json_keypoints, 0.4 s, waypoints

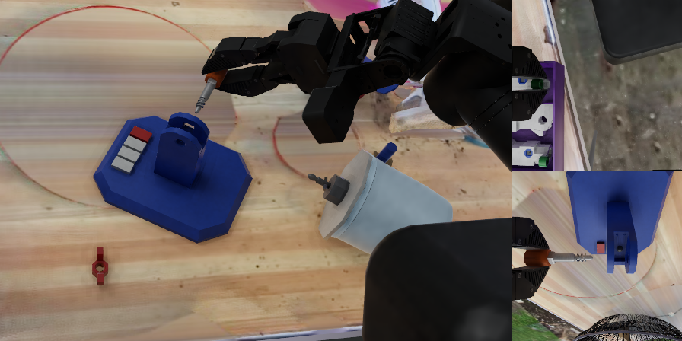R 571 -5 113, 36 62 -70, 35 61 71, 21. L 273 371 74, -1 0 -100, 23 97 0, 13. Camera 4 201 850, 48 -26 -84, -16 -96 21
{"right": {"points": [528.1, -79.3, 197.3, 563.6, -17.6, 98.5, 578.0, 7.2, 127.7]}, "left": {"points": [274.3, 370.9, 193.8, 276.9, 386.8, 73.8, 269.1, 354.6, 73.9]}}

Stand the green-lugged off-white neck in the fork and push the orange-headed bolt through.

{"right": {"points": [528.3, -79.4, 197.5, 565.7, -14.3, 102.7, 576.1, 3.8, 123.9]}, "left": {"points": [261.7, 361.8, 260.7, 257.4, 354.6, 140.5, 256.4, 334.8, 143.4]}}
